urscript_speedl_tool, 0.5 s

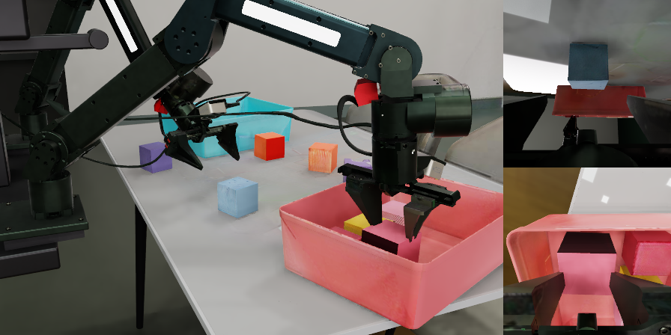R 196 313 670, 10 99 9, -67 0 74, 50. L -71 322 1043, 55 58 -60, 73 2 68, 97. Camera 415, 0 31 95, 100 0 0

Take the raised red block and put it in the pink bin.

speedl(in_tool([0.000, -0.001, 0.003, 0.00, 0.00, 0.00]), a=5) # right
rq_move(233) # right
speedl(in_tool([0.005, -0.001, 0.003, 0.00, 0.00, 0.00]), a=5) # left
rq_move(2) # left
